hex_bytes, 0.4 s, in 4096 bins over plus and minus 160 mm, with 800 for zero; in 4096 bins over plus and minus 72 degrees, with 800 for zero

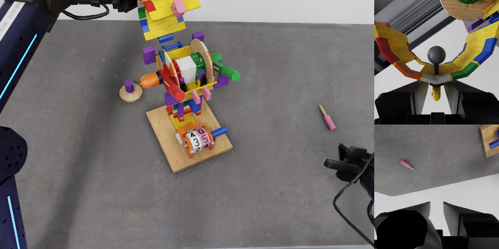R 311 467 225, 0 57 82, -97 -18 13, 20. L -50 331 496, 97 12 20, -21 84 50, 21. Camera 700, 2 86 51, 100 -2 0

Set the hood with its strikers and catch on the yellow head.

800800800800800800C1D84384388580480C7EBFFF
